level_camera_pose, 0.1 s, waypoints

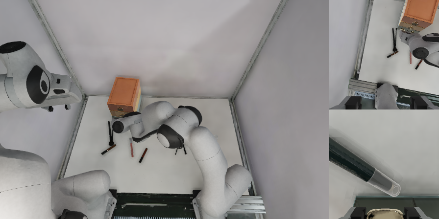R -221 1143 660, 5 82 57, -100 0 9, 39. L -396 608 415, 0 100 0, 98 0 17, 51. Camera 1181, 2 83 56, 100 -2 0
R445786415505582557400500509039 L401652354500600500598500517051

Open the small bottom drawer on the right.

R444785404505582557400500509034 L401652354500600500599500517052
